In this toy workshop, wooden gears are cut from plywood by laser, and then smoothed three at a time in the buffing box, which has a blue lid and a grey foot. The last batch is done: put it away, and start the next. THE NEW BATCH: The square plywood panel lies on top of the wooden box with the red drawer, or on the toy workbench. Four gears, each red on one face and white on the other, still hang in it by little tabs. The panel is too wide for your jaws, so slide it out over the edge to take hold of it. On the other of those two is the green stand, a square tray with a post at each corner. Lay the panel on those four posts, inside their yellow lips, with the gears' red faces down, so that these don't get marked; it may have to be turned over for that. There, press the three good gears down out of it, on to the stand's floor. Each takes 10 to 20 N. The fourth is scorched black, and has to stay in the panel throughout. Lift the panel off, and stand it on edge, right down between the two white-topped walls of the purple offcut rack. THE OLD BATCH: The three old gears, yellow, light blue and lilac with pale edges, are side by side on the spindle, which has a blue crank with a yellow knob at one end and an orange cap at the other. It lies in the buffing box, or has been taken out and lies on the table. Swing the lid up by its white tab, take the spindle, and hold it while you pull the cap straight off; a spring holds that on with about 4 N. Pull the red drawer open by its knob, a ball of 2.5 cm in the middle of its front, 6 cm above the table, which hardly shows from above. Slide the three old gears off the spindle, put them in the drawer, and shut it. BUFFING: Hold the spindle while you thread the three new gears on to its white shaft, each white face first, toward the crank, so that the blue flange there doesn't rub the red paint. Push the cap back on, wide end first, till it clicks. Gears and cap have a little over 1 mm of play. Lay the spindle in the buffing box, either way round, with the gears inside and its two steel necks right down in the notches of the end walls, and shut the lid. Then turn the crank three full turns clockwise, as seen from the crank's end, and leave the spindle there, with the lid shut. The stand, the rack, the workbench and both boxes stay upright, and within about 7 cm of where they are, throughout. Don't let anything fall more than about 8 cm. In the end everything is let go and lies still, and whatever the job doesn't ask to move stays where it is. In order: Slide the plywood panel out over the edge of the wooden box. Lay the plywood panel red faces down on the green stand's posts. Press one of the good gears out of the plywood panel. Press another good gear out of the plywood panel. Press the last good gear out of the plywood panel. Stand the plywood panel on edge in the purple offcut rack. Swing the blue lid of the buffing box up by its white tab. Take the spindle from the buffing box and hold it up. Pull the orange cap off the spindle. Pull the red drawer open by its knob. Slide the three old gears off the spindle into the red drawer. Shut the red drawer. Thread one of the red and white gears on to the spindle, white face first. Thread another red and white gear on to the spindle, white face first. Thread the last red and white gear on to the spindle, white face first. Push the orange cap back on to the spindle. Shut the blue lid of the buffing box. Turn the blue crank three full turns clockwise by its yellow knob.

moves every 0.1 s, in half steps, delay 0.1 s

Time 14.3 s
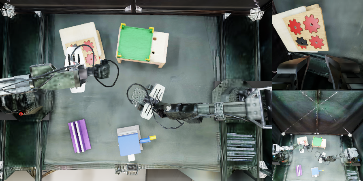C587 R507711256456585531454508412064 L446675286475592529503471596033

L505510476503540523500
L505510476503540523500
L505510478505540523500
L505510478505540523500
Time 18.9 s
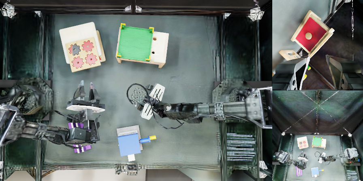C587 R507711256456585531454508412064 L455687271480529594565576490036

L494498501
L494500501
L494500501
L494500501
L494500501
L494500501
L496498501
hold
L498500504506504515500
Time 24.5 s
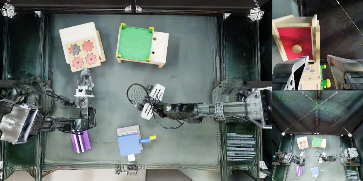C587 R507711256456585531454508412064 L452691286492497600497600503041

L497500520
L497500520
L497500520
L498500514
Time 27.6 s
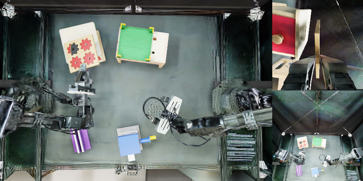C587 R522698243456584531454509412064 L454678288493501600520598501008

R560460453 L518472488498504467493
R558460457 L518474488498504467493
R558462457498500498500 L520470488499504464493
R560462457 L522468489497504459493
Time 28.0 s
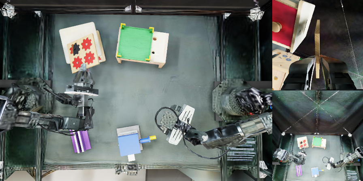C587 R531690234456584531454508411064 L456674287494503600539592500008

R543474467 L519474490498502469493
R522488483 L519474490498502467493
R507496495 L521468491497502459493
L521462491498502453493
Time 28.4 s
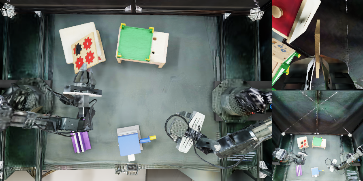C587 R538686229457585530455508411064 L458670286495505600557582499008

L521462491498502453493
L521462491498502453493
L521462493496502451493
L523464493496500451493
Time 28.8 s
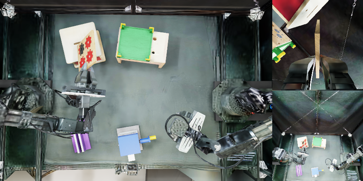C587 R538686230457585531454508412064 L461665286497508600577564498008

L523464495496500451493
L525466495498500451493
L525466497498500451493
L524466499498498451493
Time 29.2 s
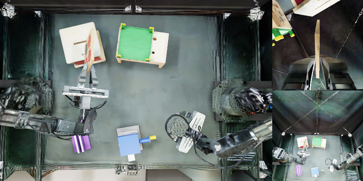C587 R538686230457585530454508412064 L464660285499510600591540497008

L522466503496498449493
L524468503498496449493
L526468503498496449493
L528470504498496451493
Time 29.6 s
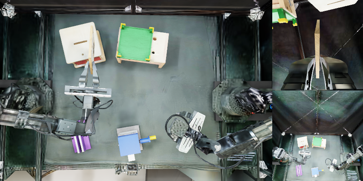C587 R538686229457585530454508411064 L467656286499511599599513499008

L528476506500496452493
L532480504500496452493
L533482506500496452493
L535484507502496452493
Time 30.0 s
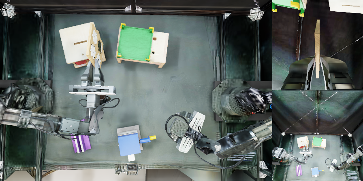C587 R538686229457585530454508411064 L471653287499512599599485503008

L535486509502494452493
L539490509502494452493
L539492509502494450493
L541496511502494450493
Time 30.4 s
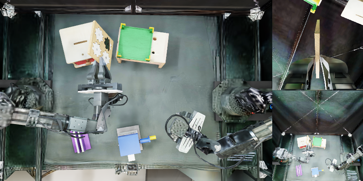C587 R538686229457585530454508411064 L476652289498511599591458506008

L543498512504494450493
L547500512504496450493
L549502512504496450493
L548506516504494450493
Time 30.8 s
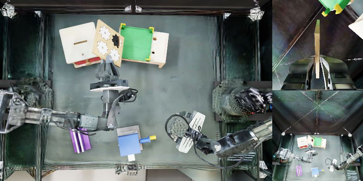C587 R538686229457585530454508411064 L482653291497510599575435509008

L548508516504494450493
L550510519506494450493
L550512517506496450493
L550512519507496448493
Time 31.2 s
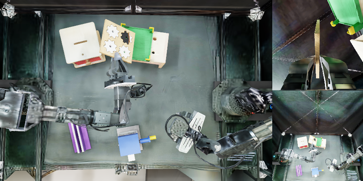C587 R538686229457585530454508411064 L489656294495508600554417510008

L550514519507496448493
L550516523507496448493
L550516523509496449493
L546518522508496453493
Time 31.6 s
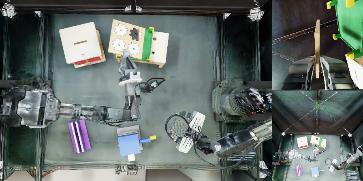C587 R538686229457585530454508411064 L497661297493506600529405508008

L540516519508498457493
L530510514505498464493
L521508507503500476493
L516508502502502484493
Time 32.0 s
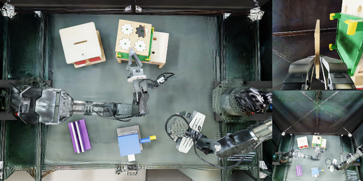C587 R538686229457585530454508411064 L502666301492505600509401505008

L512508500502502488493
L510504501501500490493
L510504501501500490493
L508502503501500490493
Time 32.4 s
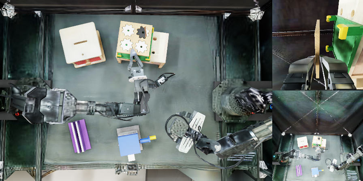C587 R538686229457585530454508411064 L502669301492504600507400505008

L508504501501500490493
L508502501501500490493
L508496501501500490493
L508490503501500490493
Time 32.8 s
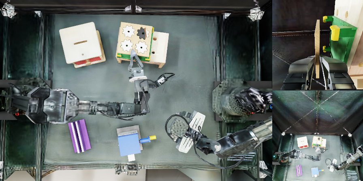C587 R538686229457585530454508411064 L503672301492504600507400505008

L506486501501500490493
L506484501501502490493
L506484501501500490493
L506486499501502490493
L506484501501500490493
L506484501501500490493
L506486501501500492493
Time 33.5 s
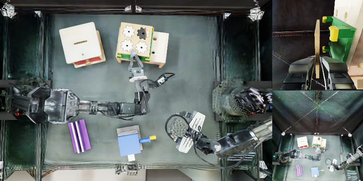C587 R538686229457585530454508411064 L503673301492504600506400505008

L506484501501500492493
L506484501501500492493
L506484501501500492493
L506484501501500490493
L506484501501500490493
L504488501501500492493
L504488501501500494493
L504488501501500494493
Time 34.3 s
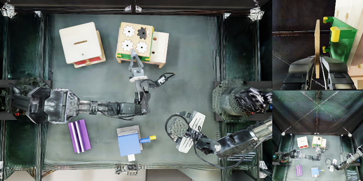C587 R538686229457585530454508411064 L503672301492504600505400505008

L502490500
L502490500
L502490500
L502492500
L502492500
L502492500
L502492500
L502490500
L502498498
L502504498
L500508498503502494493
L500512498503502494493
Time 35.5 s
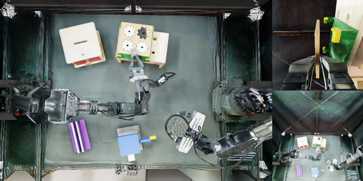C587 R538686229457585530454508411064 L503672301492504600503400504008

L500512498
L500508498
L500506498
L500504498
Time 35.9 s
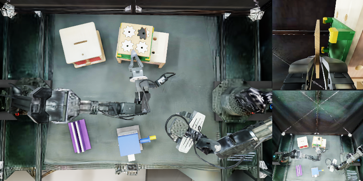C587 R538686229457585530454508411064 L503673301492504600501400504008

L500504498
hold
hold
hold
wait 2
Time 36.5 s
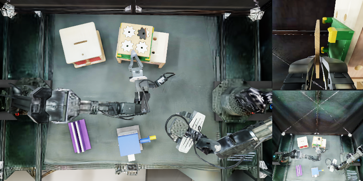C587 R538686229457585530454508411064 L503674301493503600501400504008

L501506496
L501512496502500502493
L500512498
L500512498
L498512498
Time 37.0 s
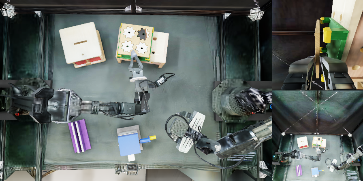C587 R538686229457585530454508411064 L503676301493503600502400503008

L501514496
L498514498
L498516498
L501516496
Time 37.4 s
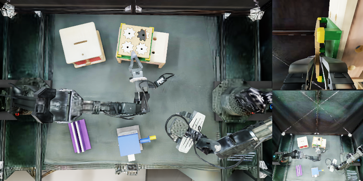C587 R538686229457585530454508411064 L503678301493502600502400503008

L498514498
L498516498
L500500500500500500493
hold
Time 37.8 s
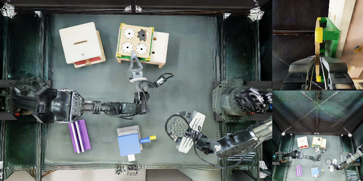C587 R538686229457585530454508411064 L503678301493501600502400501008

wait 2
L500502500500500500514
L500500498500500500507
hold
L498504500
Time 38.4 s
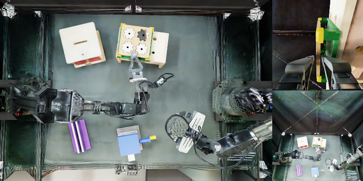C587 R538686229457585530454508411064 L503678301493500600502400500015

hold
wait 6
R491470521496504499500
R482442542494508497500
R471412569490516497489
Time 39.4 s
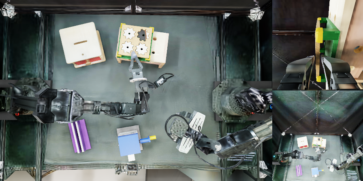C587 R537683230457585529455508411064 L503678301493501600502400501013

R467402580489520494489
R467398586487522494487
R466398588484522496492
R464406592484522496488
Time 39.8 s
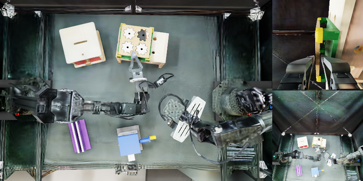C587 R531667244464589528446504416049 L503678301493501600502400501013

R461414596483522494491
R462438588485520494486
R465458580487518494490
R466468572487516494494
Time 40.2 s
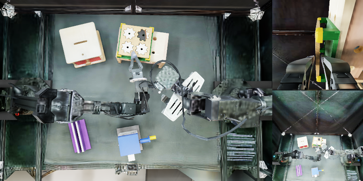C587 R524654261470592524436499423033 L503678301493501600502400501013

R477478552490510497500
R477492555490512499490
R472502561488512496490
R468506577488516496494
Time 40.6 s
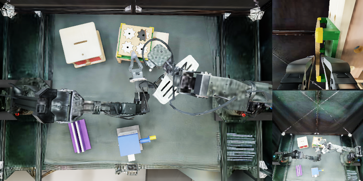C587 R520651272475595520430497428023 L503678301493501600502400501013

R478504558490514497500
R477512553490512497491
R472522557490510497491
R471530567488514496494
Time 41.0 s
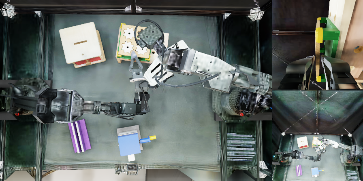C587 R515654283479596517425495435014 L503678301493501600502400501013

R481520554492512499500
R479522552492510499500
R475526549492508499500
R479530552492510499500
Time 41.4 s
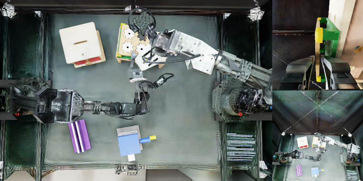C587 R510660292483598513420494440011 L503678301493501600502400501013

R484524548494510499500
R488512531496506501500
R491510521498504504490
R492512515498502504490
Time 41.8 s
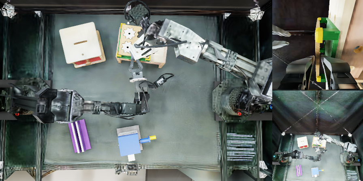C587 R508666299486598510417494445006 L503678301493501600502400501013

R492514515
R494512511
R497510510
R499510510498502502500
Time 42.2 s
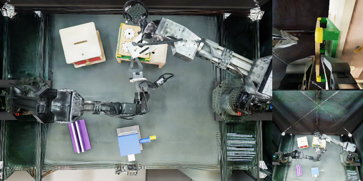C587 R506669301485598510417493445000 L503678301493501600502400501013

R500512512
R500514512
R501508508
R503504504
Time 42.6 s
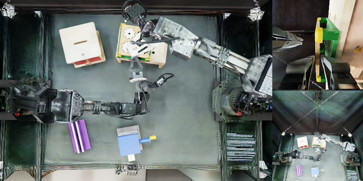C587 R505671302485598510416493446000 L503678301493501600502400501013

R506502503
R506500503
R506498503
R504498502
R504498502
R506496503
R506496503
R505498505
R504496502
R504496502
R505496505
R506498503
R504496502
R506496503
R504496502
R506496503
R506496503
R504496502
R506496503
R506498503
R504496502
R506496503
R504496502
R506496503
R503516506
R501534510
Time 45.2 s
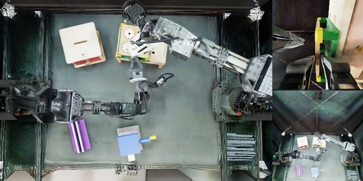C587 R505672303485598509416493446000 L503678301493501600502400501013

R501544510
R501540508
R499536506
R499534506
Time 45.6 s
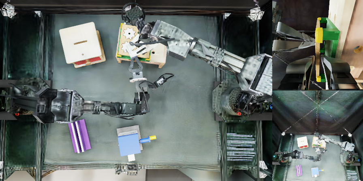C587 R504678303484598510416492446000 L503678301493501600502400501013

R499544508
R499550508
R501522506
R505510505
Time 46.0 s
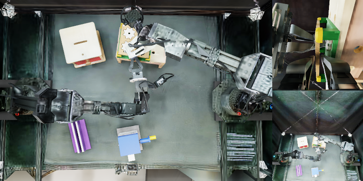C587 R503684304484598509416492446000 L503678301493501600502400501013

R508512503
R505510505
R510482501
R516454500
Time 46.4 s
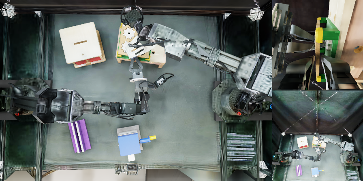C587 R503684304484598510416492446000 L503678301493501600502400501013

R512432498
R500412500
R471432504
R447460507
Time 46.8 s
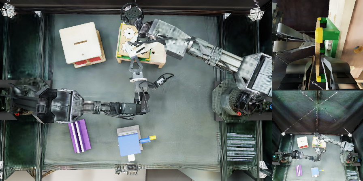C587 R504677304487599508416493446000 L503678301493501600502400501013

R434490508
R433502503
R453514502
R471522502
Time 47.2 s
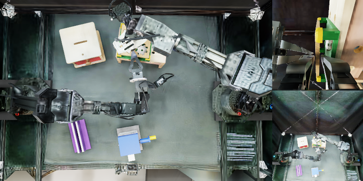C587 R494677305486599509416493446000 L503678301493501600502400501013

R484526502
R490530503
R494532501
R494542503
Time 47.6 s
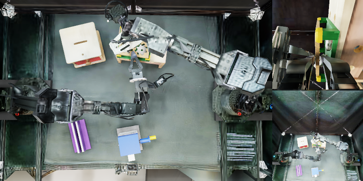C587 R491680306485598510416492446000 L503678301492501600502400501013

R494538501
R498536498
R501532496
R502534498497502496500
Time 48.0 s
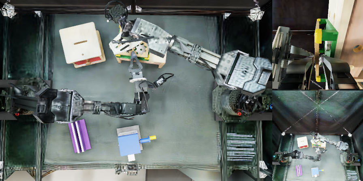C587 R490681307483598511416491446000 L503679301492501600502400501013

R505506495497502496500
R511476491
R515454496
R512422504
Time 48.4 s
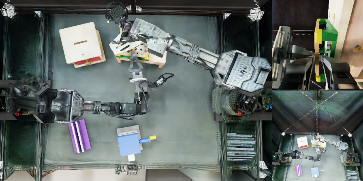C587 R491681306487599509416494447000 L503679301492501600502400501013

R510440532
R509462558
R510486576
R510498576
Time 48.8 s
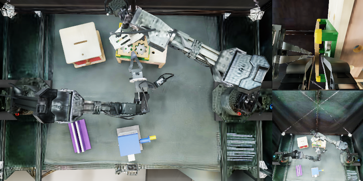C587 R492675311487599509416494446000 L503679301493501600502400501013

R504510551
R497522526
R491522509
R494530503
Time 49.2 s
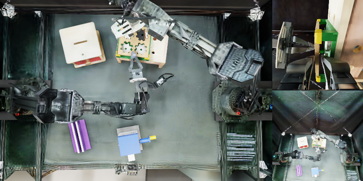C587 R493679320486599509415493447000 L503679301493501600502400501013

R496532501
R496532501
R498530502
R500526500
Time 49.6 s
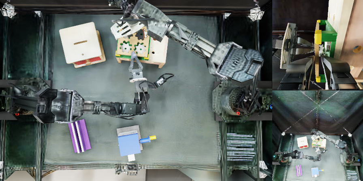C587 R491681320484598510416492447000 L503679301493501600502400501013

R502526500
R500528498
R507496495
R511464491
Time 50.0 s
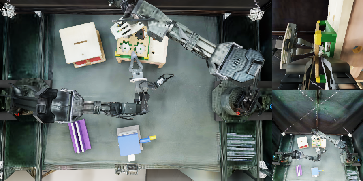C587 R491681320484598511416492447000 L503679301493501600502400501013

R529440492
R539412495
R570398507
R597390517503500506500
